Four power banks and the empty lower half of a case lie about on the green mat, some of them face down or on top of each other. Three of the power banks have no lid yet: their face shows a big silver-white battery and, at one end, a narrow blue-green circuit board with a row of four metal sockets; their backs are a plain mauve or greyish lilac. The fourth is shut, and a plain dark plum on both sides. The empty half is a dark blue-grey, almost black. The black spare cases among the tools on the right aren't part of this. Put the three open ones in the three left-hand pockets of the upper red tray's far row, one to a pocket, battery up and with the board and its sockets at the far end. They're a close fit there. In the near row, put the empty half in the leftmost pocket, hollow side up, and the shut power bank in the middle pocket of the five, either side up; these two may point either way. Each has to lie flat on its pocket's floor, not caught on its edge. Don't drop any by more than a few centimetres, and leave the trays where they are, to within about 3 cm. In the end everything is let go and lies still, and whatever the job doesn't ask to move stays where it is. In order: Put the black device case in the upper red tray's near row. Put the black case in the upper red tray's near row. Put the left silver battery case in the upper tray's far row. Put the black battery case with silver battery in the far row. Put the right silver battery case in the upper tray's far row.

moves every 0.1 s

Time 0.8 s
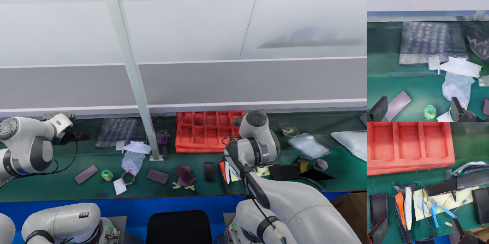C550 R573702369518596520598485485089e576616239 L373677372500588547600499500088e395626222

R442568483477517491500
R440567486477516492500
R438567488477516492500
R437567493480515494500
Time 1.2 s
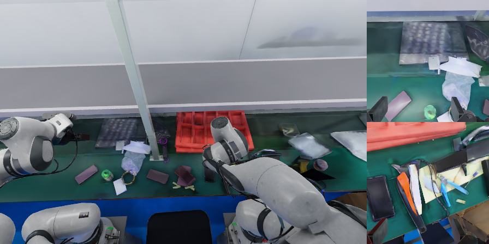C550 R558722363530595499592471475089e571604261 L373677372500588547600499500088e395626222

R438568497482514495500
R444564503486512496500
R450561508490510497500
R461555510493509498500
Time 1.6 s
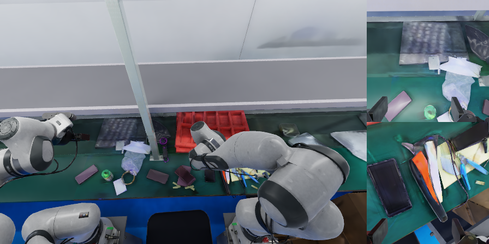C550 R543740360535592484587461470089e567600292 L373677372500588547600499500088e395626222

R471549510496508499500
R481536509498506500500
R488525508499505500500
R492513508500503500500
